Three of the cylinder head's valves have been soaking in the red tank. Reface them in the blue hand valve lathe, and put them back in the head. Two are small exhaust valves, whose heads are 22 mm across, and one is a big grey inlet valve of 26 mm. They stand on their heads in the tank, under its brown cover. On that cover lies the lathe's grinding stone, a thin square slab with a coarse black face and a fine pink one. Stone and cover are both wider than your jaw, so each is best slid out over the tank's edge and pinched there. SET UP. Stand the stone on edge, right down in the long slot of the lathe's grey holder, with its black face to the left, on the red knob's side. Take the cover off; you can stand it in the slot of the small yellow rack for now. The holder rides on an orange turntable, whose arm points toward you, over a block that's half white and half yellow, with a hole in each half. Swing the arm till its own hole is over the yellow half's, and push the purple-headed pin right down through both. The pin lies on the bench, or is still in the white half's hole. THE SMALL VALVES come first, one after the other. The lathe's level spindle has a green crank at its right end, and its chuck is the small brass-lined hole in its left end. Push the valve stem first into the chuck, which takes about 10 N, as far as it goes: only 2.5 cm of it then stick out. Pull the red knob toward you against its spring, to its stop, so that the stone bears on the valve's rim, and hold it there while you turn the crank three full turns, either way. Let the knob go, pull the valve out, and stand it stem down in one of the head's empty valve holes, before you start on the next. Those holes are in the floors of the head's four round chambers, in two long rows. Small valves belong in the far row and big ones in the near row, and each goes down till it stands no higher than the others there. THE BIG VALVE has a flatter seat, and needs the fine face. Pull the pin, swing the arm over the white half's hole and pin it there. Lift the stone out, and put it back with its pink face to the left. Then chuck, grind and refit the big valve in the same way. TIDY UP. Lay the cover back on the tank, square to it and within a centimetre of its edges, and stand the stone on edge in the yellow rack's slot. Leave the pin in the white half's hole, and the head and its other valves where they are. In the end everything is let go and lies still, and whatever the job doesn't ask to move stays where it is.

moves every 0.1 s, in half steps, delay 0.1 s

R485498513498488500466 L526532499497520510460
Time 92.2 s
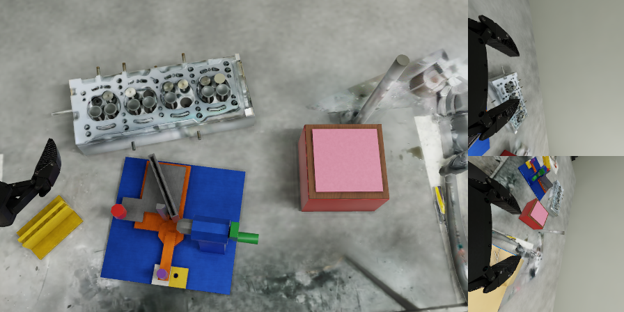C571 R612685293462557573588499547106e611695193 L418685327518526595598500482105e425709202

R469498527498474498467 L553564497496540520460
R438496552494450495471 L567598471488552523460
R414496572492432495486 L578606444483558524460
R405494581490426495500e596418606 L574600425482558522466
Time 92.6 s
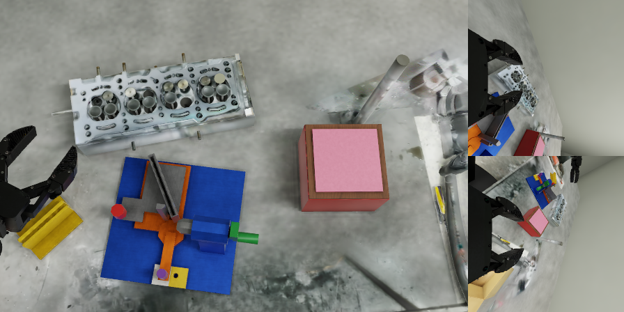C571 R600684302442560555568498573073e621688204 L432698322546534582584514448060e416703192

R407496581490428495500e587400617 L571592413480558520477
R418502576491444493500 L564584404480554518488
R424508571489460493500 L560578400480552516500
R429512563489480491500 L559572393478550514500
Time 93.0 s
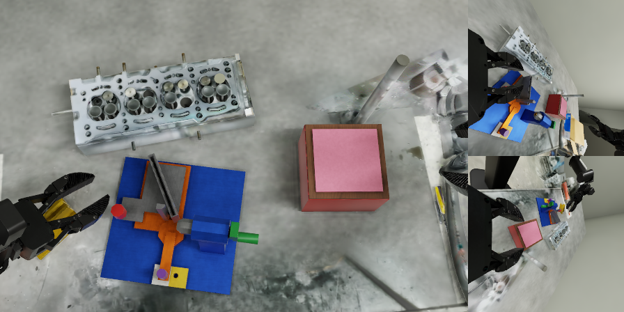C571 R581683318427565522531502595073e634672225 L447715302568551552554514417037e406693184

R438514560491498491500 L557568391478548514500
R443520550491520491500 L554560387481546510500
R451524545491538491500 L552554383481542508500
R450526535493552491500 L538542407483530506500
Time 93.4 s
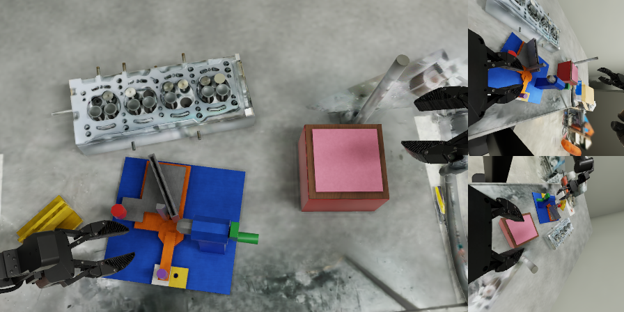C571 R571689330436571527546507589073e635664240 L458727279576562520523505403037e401686181

R453526531495564489500 L527528434489522505500
R447522529495568491500 L513514467496510504500
R460532536491584485500e495458548 L505504488
R458544534488604483500e493458550
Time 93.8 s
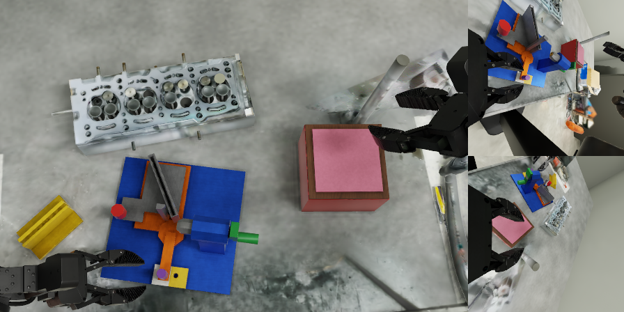C571 R562693336447573544569507572073e630669249 L461731271576564511513500401037e399683179

R462550534482626480500e476480562
R477556528474638479500e460498572
R490568517466644478500e443512583
R510576497458634478500e446506579
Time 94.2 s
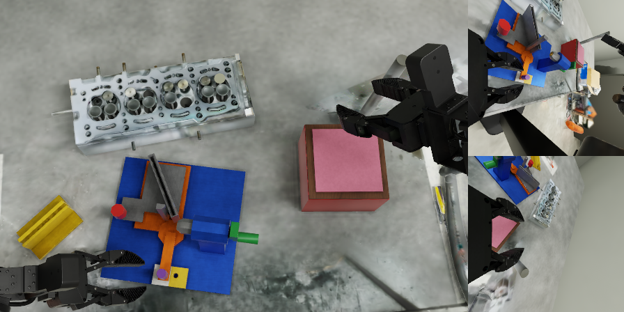C571 R552692346460567563586503551073e627668254 L461731271576564510513500401037e399683179

R525584476452618477500e453498572
R534582459452592477500e464494557
R533570453460560480500e474492540
R520542466475528485500e486494521
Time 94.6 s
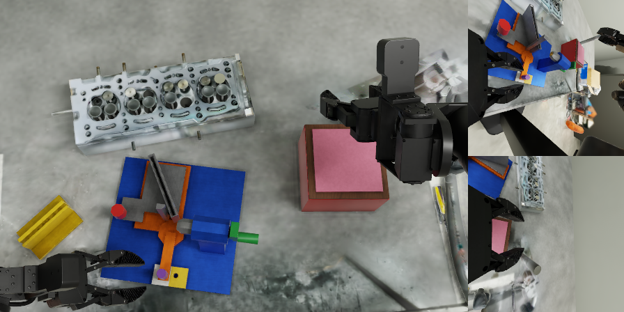C571 R554701344497580559600501503073e623669260 L461731271576564510513500401037e399683179

R501510492494504495500
hold
hold
hold
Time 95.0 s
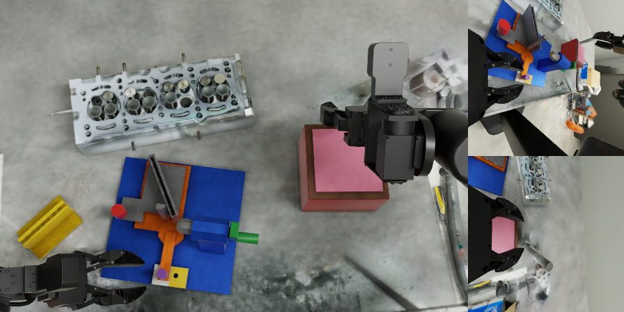C571 R555703343500582557600499502073e621669262 L461731271576564510513500401037e399684180

R500510502 L520512502
R500520504 L538526506500502498500
R502546504498502502500 L544526506
R501564506e509498489 L537524508
R502572504e509498491 L528516505
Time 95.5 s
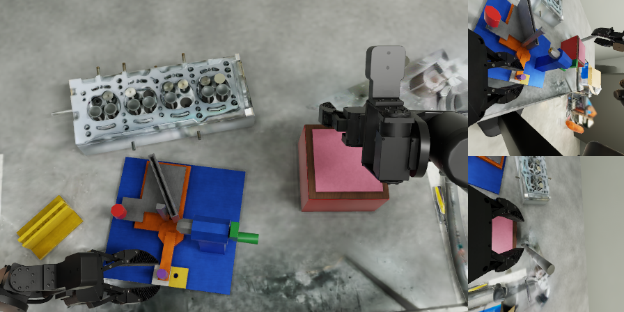C571 R554710345498582557600501501073e621670261 L469736272576564510513500401037e399685182

R507566507 L518510502
R504548502 L508506503
R502534496
R498514498 L500500502500500500463
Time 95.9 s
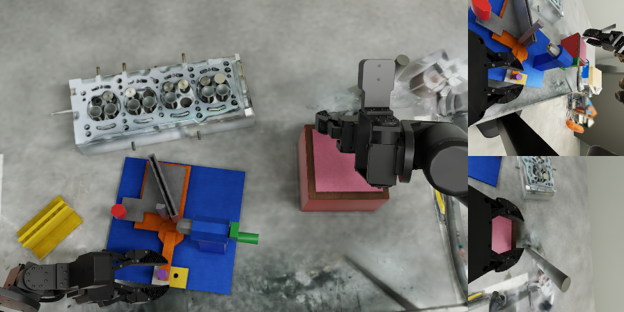C571 R555720346500582557600500501073e622671260 L471737272576564509512500401037e400687183

R500506498 L500500502500500500463
L500500502500500500474
L500500500498500500483
L500500500498500500483
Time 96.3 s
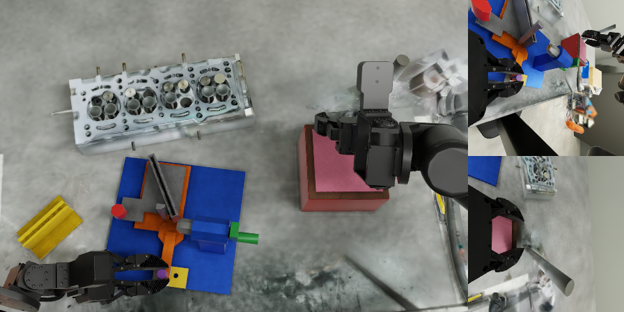C571 R555720346499582557600500501073e622671260 L471737273576564509512500401018e400687184

L500500500500500500483
R499502486 L500494500
R499502472 L500486500
R500502464 L500482500
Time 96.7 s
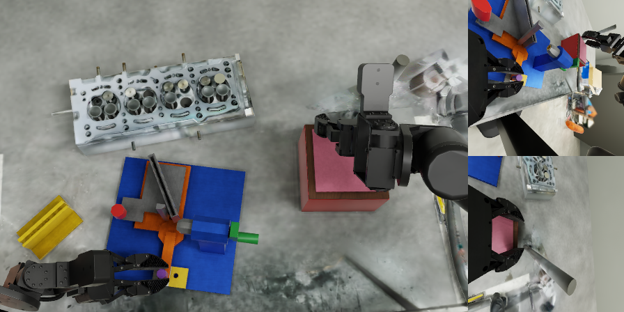C571 R555720343500582557600500500073e623671259 L471736273576564509513500401018e400687184

R500502462 L500482500
R500502462e520482482 L500488500
R500502462e520480482 L500494500
R500502460
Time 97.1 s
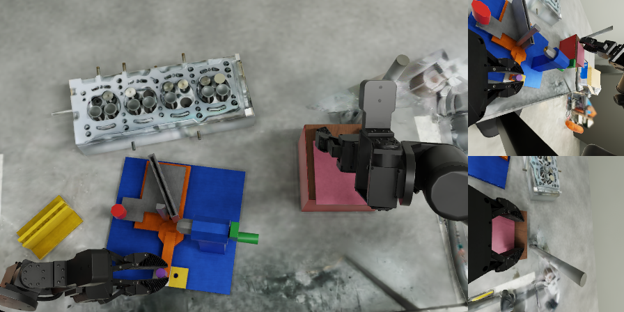C571 R555720336500582557600500500073e626669255 L471734273576564510513500401018e399686184

R500502460
R501504474
R499502490
R495476491504504504500
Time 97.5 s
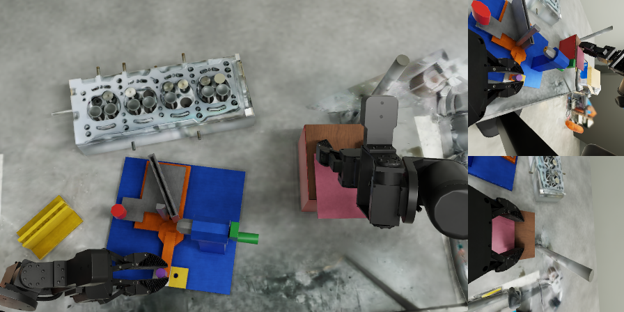C571 R555720332499582557600500501073e629666251 L471734273576564509512500401018e399686184

R491454485507506511500
R476458439517518532464
R465472394527530549464
R456494357526530557472
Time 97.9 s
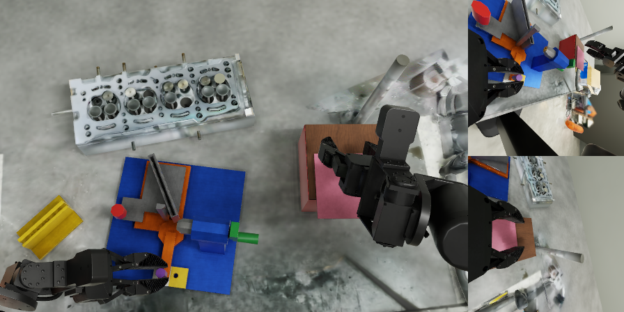C571 R552711324493571570597522488046e633665243 L471734273576564509512500401018e399686184

R455500351522530561489
R468516362518524564500
R480524377517522570500e493548393
R508544400513516570500
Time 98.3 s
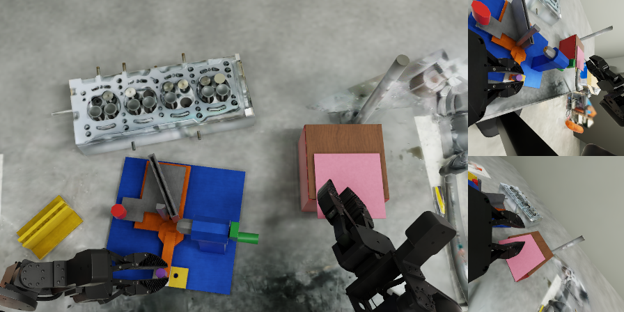C571 R545706301478545587572567483037e636668226 L471734273576564509512500401018e399686184

R528556426511510567500
R547556454513506566500
R557552472519502570500
R566544483523502571500e517456510
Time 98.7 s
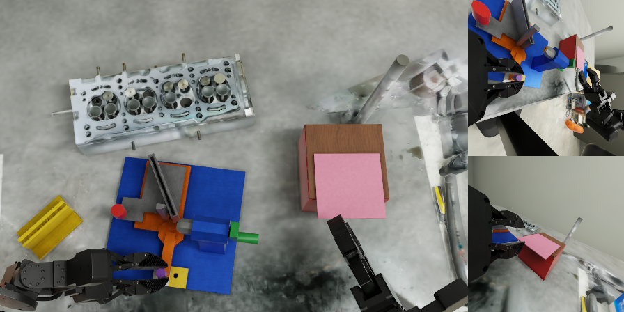C571 R548714293465526590538592488037e637669216 L471734273576564509512500401018e399686184

R576540484527504573500e515460514
R578528486524508565500e511470511
R577518490520510556500e507478509
R567506495516512540500e505486507
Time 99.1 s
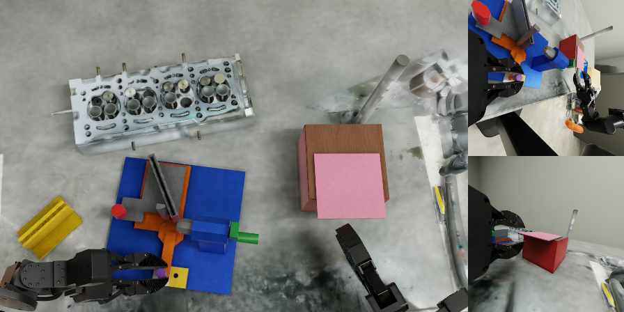C571 R554720290459508591510599496037e638665217 L471734273576564509512500401018e399686184

R546500501510510521500
R512500503
hold
hold
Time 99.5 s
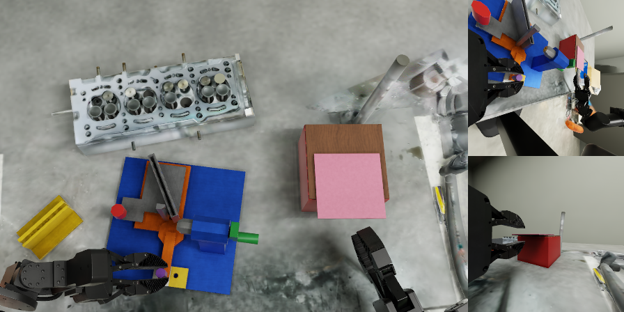C571 R560720290462500593501600500037e638664218 L471734273576564509512500401018e399686184

hold
R490498523 L506500501
R481498544 L514500499
R481492552 L520500498
R483494549 L522500498
R489494533502498502500 L522500500
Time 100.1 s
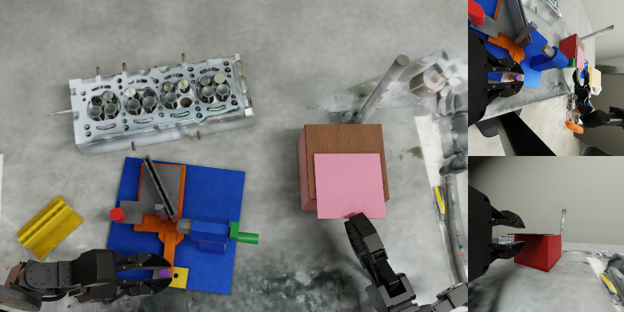C571 R556721299462501592501600499037e637667218 L473734273576565509513500401018e399687185

R494494521 L522498500
R497498512 L514498499
R499498506 L508498501
R500500502500500500464 L506498501
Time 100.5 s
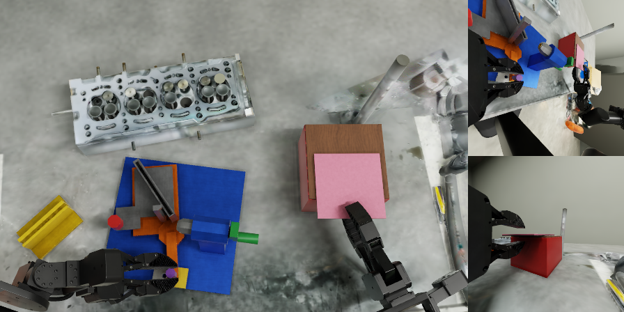C571 R555720301461500592500600500037e637668219 L475734273576565509513500401018e399687186

R500500502502500500464 L504500500
R500498502502500500475
R498498500500500500494 L504500500
hold
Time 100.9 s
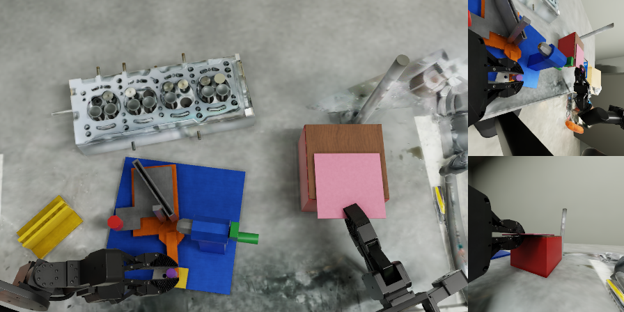C571 R555720302461500592500600500005e637668219 L476734273576564509512500401018e400688186

hold
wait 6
L502500500
L502504500
L500508500
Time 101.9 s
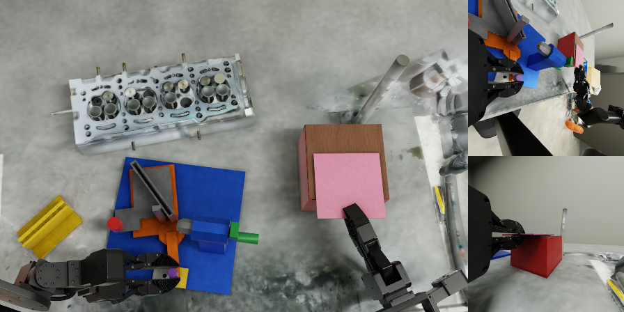C571 R555720302461500592500600500005e637668219 L476734273576564509512500401018e400688186

L500510500
L500510500
L500512500
L500514500
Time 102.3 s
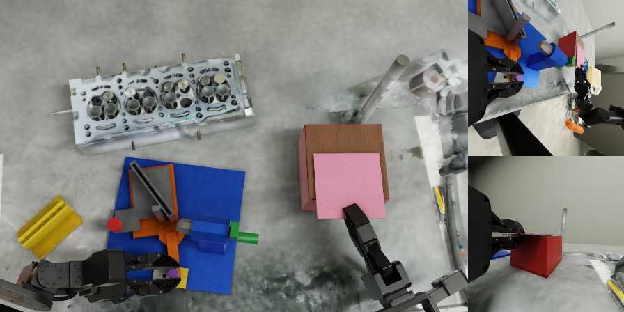C571 R555720302461500592500600500005e637668219 L476736273576564509512500401018e400688186

L500510500
hold
hold
hold
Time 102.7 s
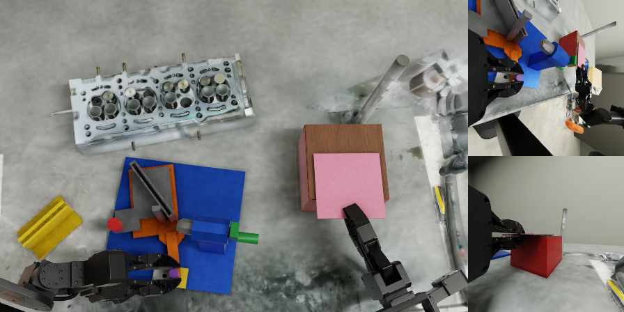C571 R555720302461500592500600500005e637667220 L476737273576564509512500401018e400688186

R502482496 L500502500500498500517
R505466492 L500502500500498500517
R497442494502498504496 L486492497500500500515
R486426497503496506496 L474480497500500500506
R440438512512486523496 L455458504504500502500
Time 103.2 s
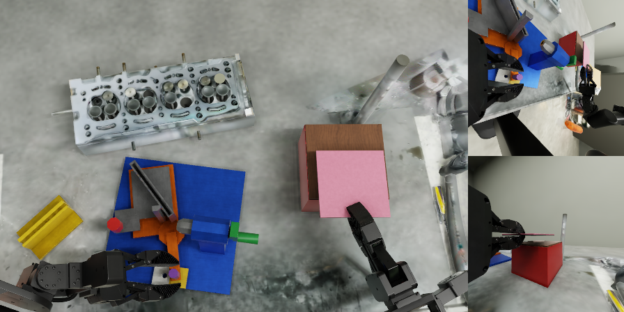C571 R554709301460498592498600501005e638665221 L474735272577563509513499401033e400687184

R401460526518478540496 L443440506510502503500
R392466537506474539496 L468420537537512510500
R392462537491472531496 L499408566563520514500
R390450533483468524496e478540514 L518398576571524515500
